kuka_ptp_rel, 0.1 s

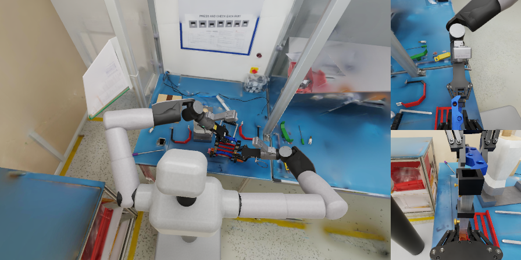R joints -1 100 -30 -104 71 -22 59, 321 -222 115, 14 91 -40, 99 -16 0, 14. L joints -113 20 100 -97 -88 35 -31, 340 -173 231, -8 -70 -71, -99 15 -3, 22. Camera -199 -34 1173, 52 3 -85, 7 -100 1

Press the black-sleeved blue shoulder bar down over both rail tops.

R: GRIP(0.0)
L: PTP_REL {A1 0.24, A2 0.01, A3 0.14, A4 -0.17, A5 0.14, A6 -0.22, A7 0.21}
L: GRIP(0.0)
